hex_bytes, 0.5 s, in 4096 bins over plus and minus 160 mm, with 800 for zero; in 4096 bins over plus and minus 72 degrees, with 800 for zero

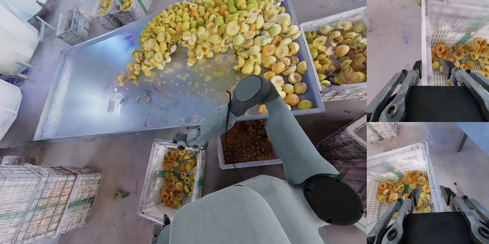R -390 931 170, -63 77 8, 27 12 96, 51. L -514 987 -310, -56 80 22, 20 -13 97, 42. Camera 1234, -34 89 31, 93 36 0

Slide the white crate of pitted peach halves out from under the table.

69788FA278047FD7E6BECA847F2A0187C8A57ADBD6
